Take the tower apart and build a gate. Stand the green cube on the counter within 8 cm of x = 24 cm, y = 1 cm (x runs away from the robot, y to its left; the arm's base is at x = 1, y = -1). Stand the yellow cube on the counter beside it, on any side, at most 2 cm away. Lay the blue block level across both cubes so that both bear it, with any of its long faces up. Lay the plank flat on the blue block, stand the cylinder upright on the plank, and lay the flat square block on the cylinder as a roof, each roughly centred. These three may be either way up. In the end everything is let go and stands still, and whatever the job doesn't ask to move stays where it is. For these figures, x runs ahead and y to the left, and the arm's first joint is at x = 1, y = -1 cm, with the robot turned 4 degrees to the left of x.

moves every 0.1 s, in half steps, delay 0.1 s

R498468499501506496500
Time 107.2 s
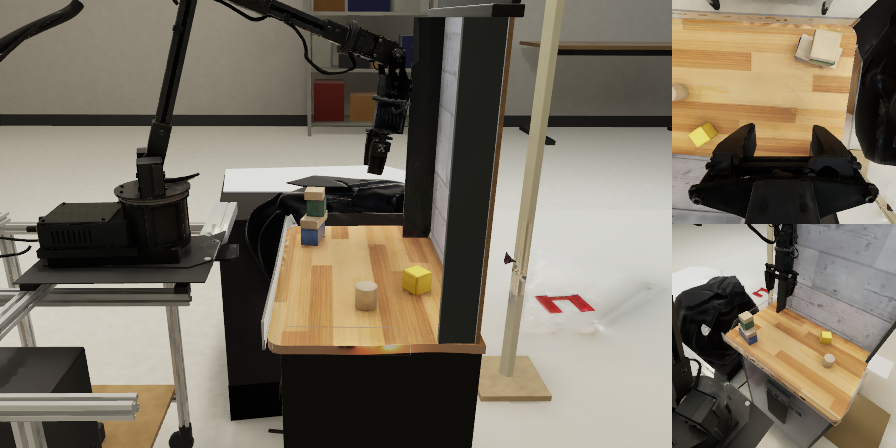C520 R514557462484599495494504600052

R494434498501510493500
R471434510500510490500
R452446525500508487500
R451464523499504492500
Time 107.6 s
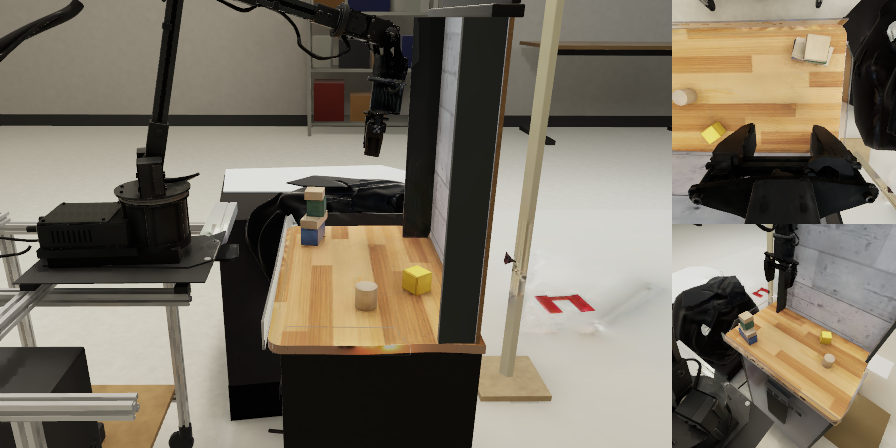C520 R512548463489599497503503600052

R448502527501500493500
R442530525501504493500
R440534524501504493500
R449534526501502493500
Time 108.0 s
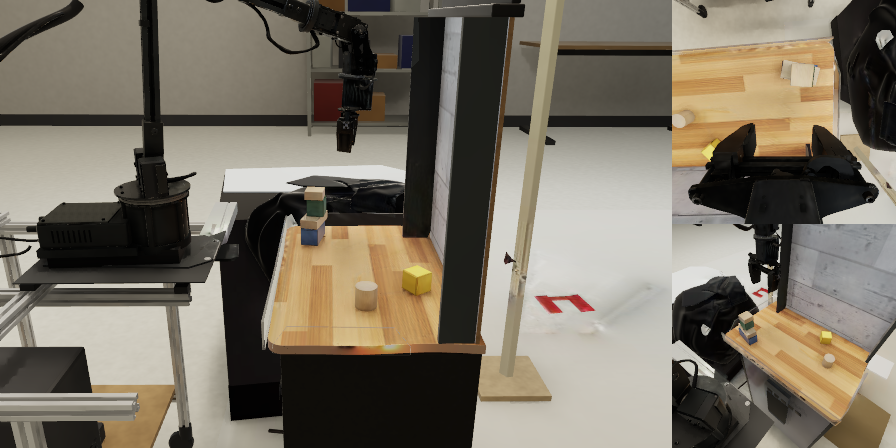C520 R502550467493600498508503600052

R458536523502502494500
R463536517501502496500
R469528513501502496500
R476518511
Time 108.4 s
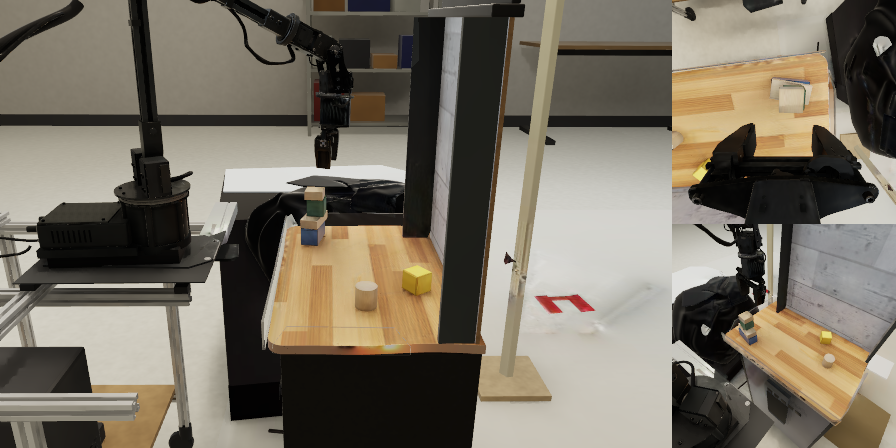C520 R495557470497600499512501599052

R483516509
R487516507
R488516503498500499500
R489516504
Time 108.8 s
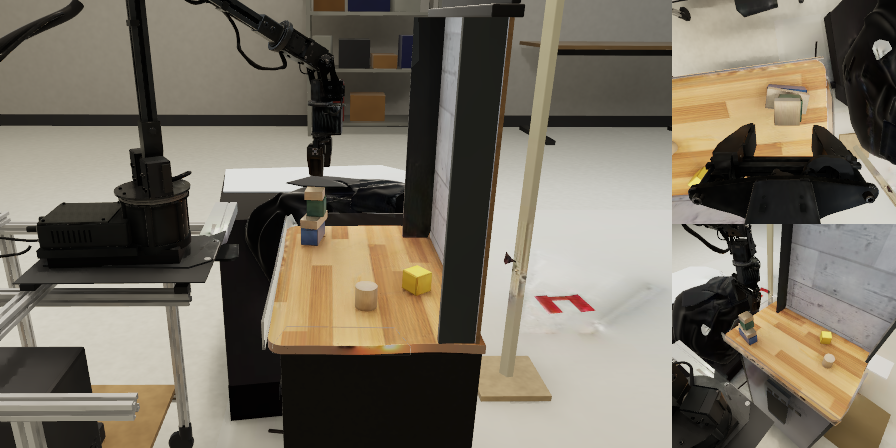C520 R493560471498600500513501599052

R490516503
R490516503
R490516503499500502500
R492510501
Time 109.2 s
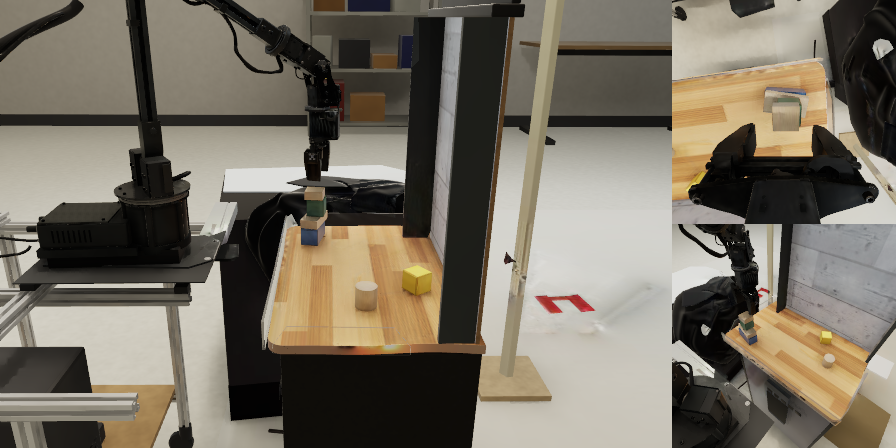C520 R492562472500600500514500599052

R494508501
R494506501
R493506502
R494506501
R494506501
R494504501
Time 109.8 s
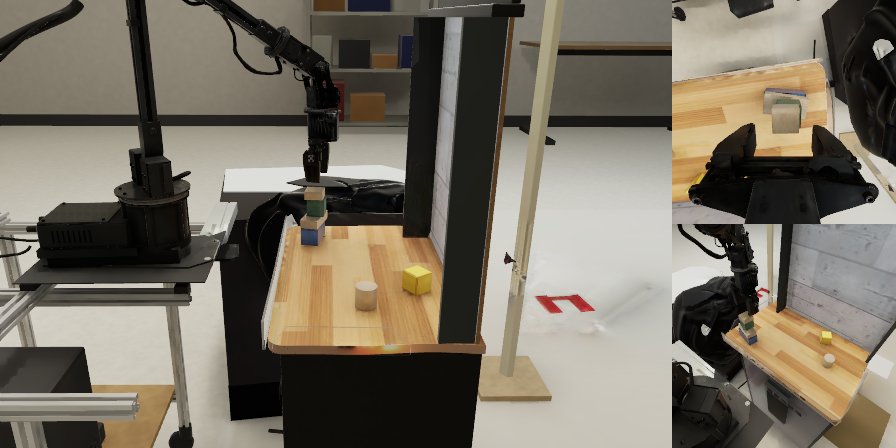C520 R492562472500600500514500599052

R496502502
hold
hold
hold
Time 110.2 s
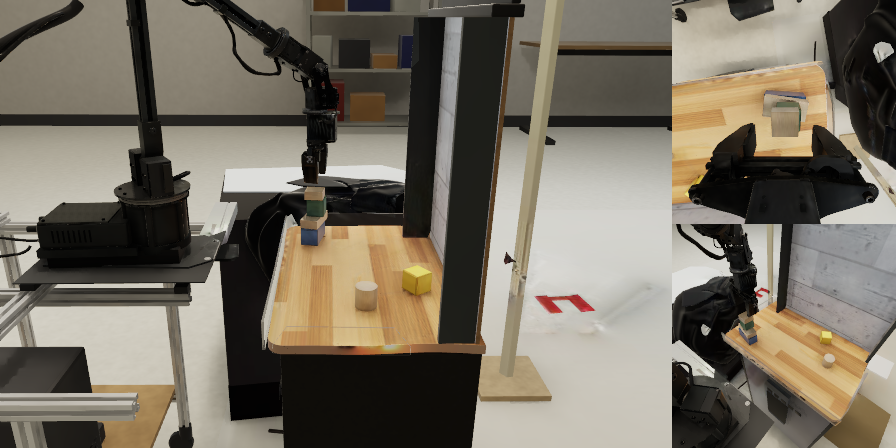C520 R491563472499600500514500599052

hold
R500514500
R500530500
R498536499
R498536499
R498526499
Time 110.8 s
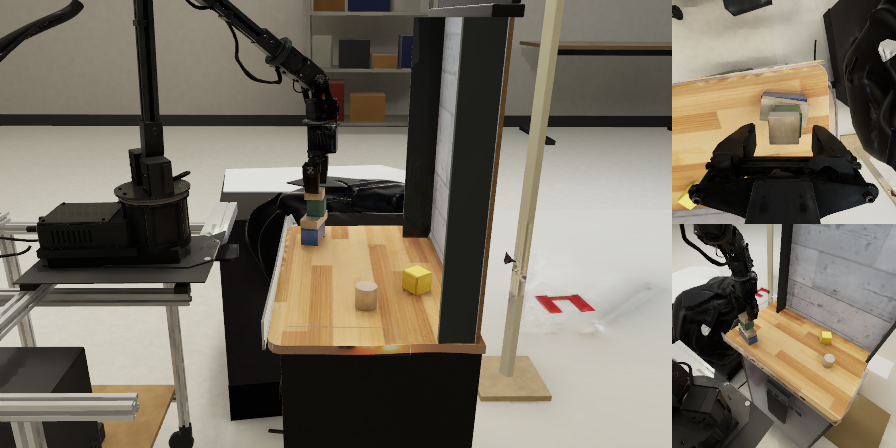C520 R492568472500600500514500599052

R498516499
R498508499499498502466
R498502499500498500466
R498500499500498500479
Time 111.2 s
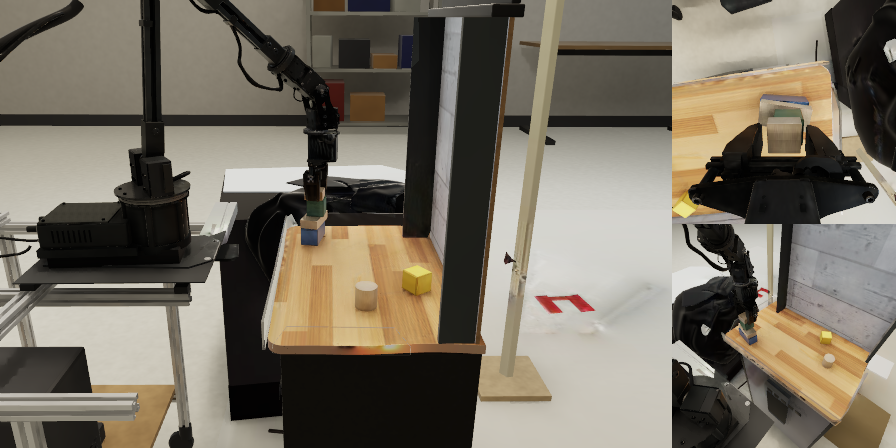C520 R491571472499600500514500599034

R500500500500500500490
R500500500500500500490
R500500500500498500490
R502486501
R503470502501500498490
R505456504
R502450501
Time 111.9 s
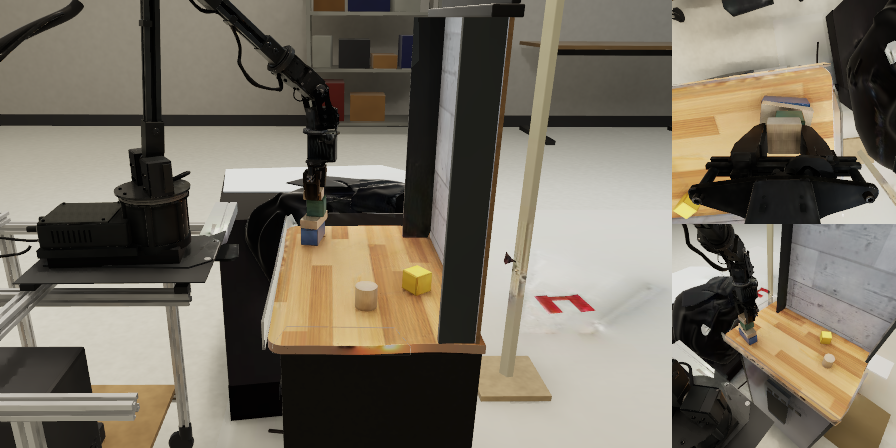C520 R491570472498600499514501599029

R505462504
R506478505
R502488501
R502490501
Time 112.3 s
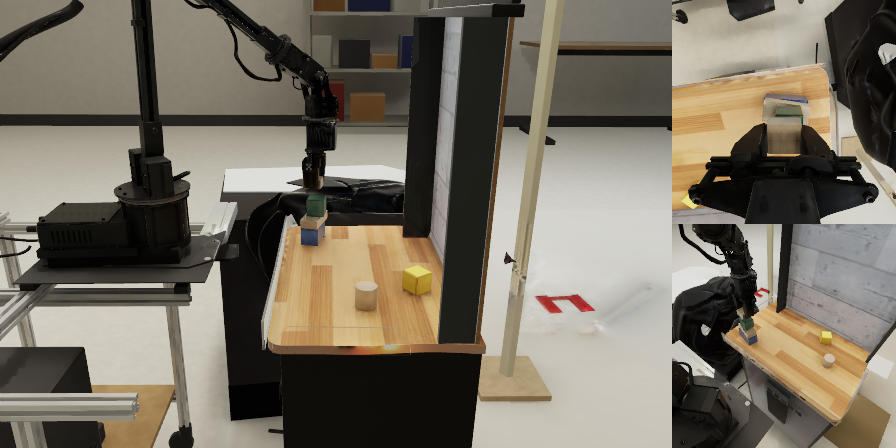C520 R491566472498600499514501599029

R503490500
R502490501
R503492502
R503494500
hold
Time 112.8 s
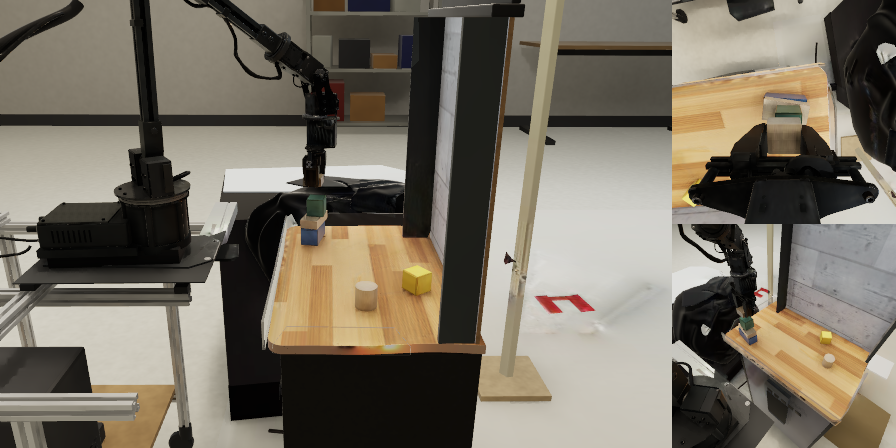C520 R491565472498600499514501599029

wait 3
R500472500500496500490
R500446500500492500490
R520424488502494497490
R535418472
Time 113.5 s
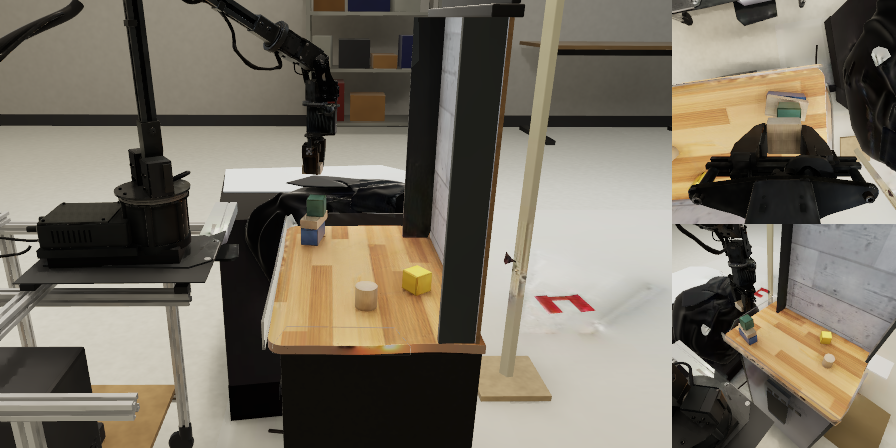C520 R491558472497600499511501599029

R539474464500500497490
R538534462500502500490
R532564464499498504490
R525578472498498506490
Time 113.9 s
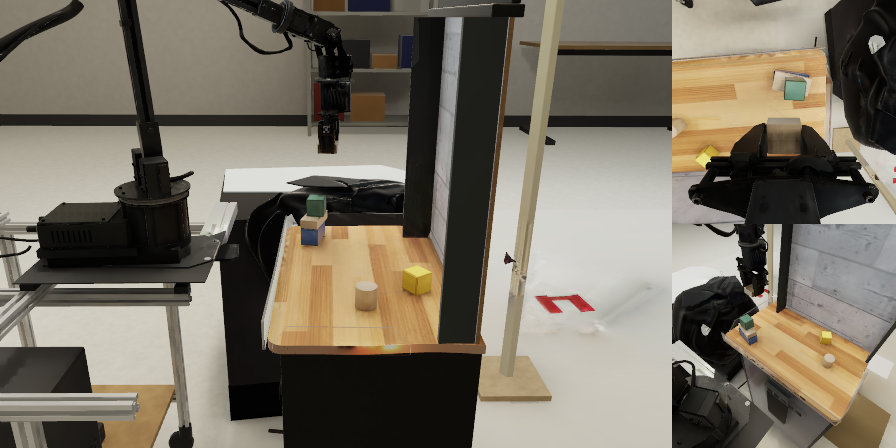C520 R498552468501600501507499600029

R517586475496500505490
R512578479498498503490
R507578482499496504490
R505582484
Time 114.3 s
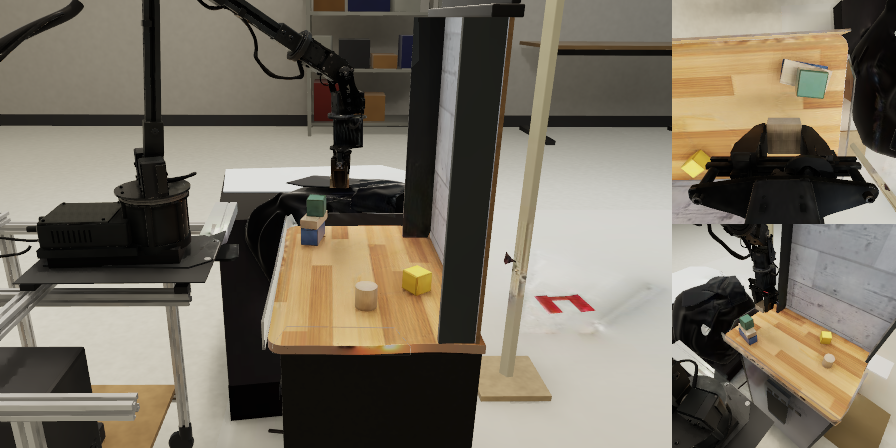C520 R502564465500600500505499600029

R501578486498498506490
R498570486498498506490
R497562490
R496552492500498503490
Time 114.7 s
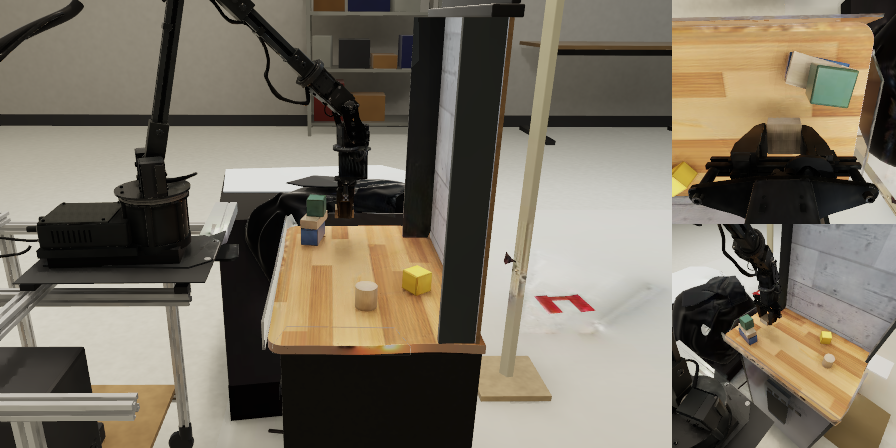C520 R504576464500600500502500600029

R495544491
R495536491
R496532492
R495530493498500503490
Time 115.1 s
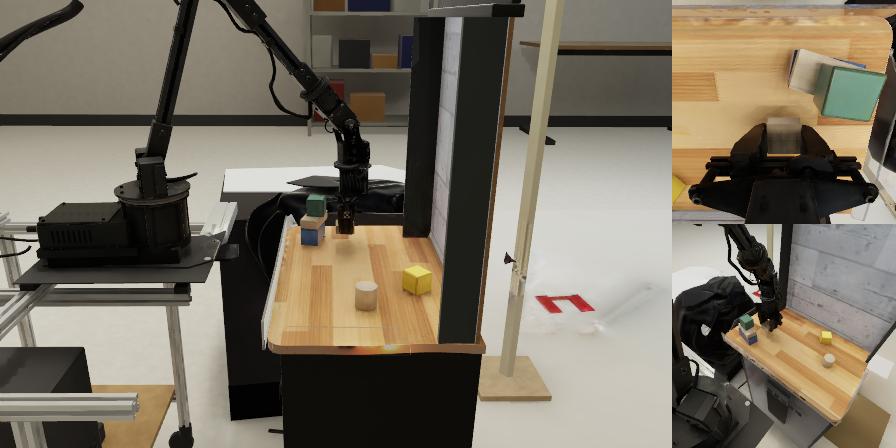C520 R504582463500600500500500600029

R495528493
R495528493
R495526493
R493526492
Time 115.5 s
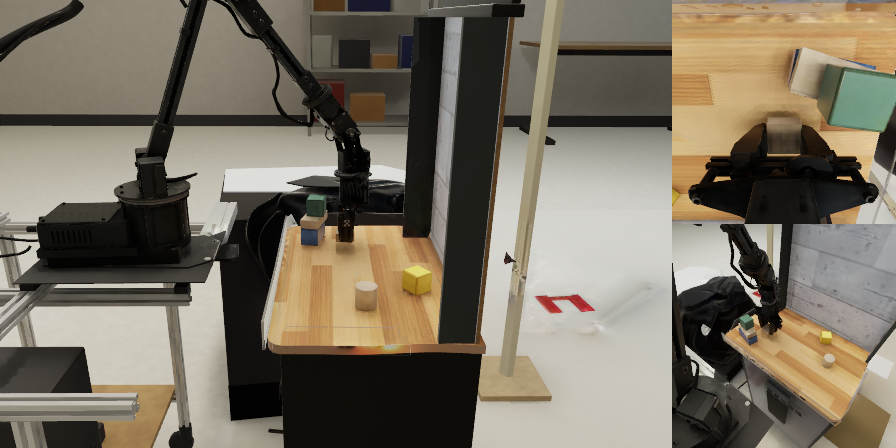C520 R504586463500600500500500600029

R493520492
R495514493
R495512493
R495512493
